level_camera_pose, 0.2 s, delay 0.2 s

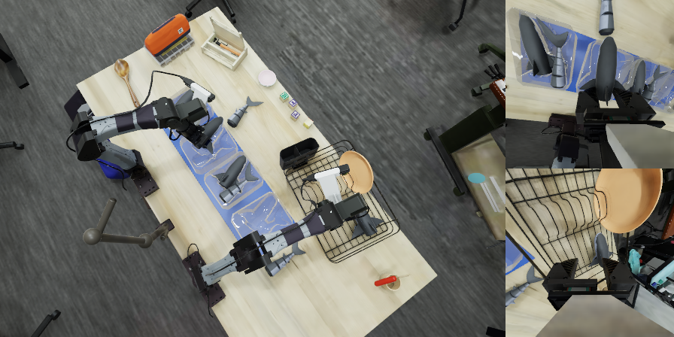R 323 1139 180, 40 90 21, 88 -43 18, 69. L -204 1130 463, 21 97 9, 77 -11 -63, 47. Camera 1258, 0 96 29, 100 0 0
R581785295540590521588457518069 L449782366521597509577489437047

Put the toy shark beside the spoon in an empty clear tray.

R591783288545586523581450531070 L449781366523597510576489436004
